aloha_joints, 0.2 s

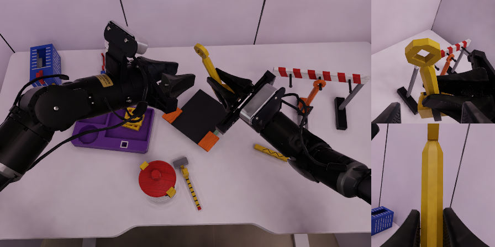R joints 29 84 -39 -21 -49 4, 338 -42 339, 68 72 12, 70 -70 16, 14. L joints -31 76 -76 -39 37 27, 309 27 398, 50 -76 -41, -74 -62 26, 40. Camera -6 7 850, 44 2 -90, -1 -100 -3
[-0.545, 1.335, -1.329, -0.675, 0.643, 0.475, 0.40, 0.501, 1.472, -0.680, -0.373, -0.863, 0.068, 0.14]

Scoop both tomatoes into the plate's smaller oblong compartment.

[-0.530, 1.357, -1.347, -0.757, 0.650, 0.454, 0.41, 0.500, 1.472, -0.681, -0.377, -0.865, 0.068, 0.00]
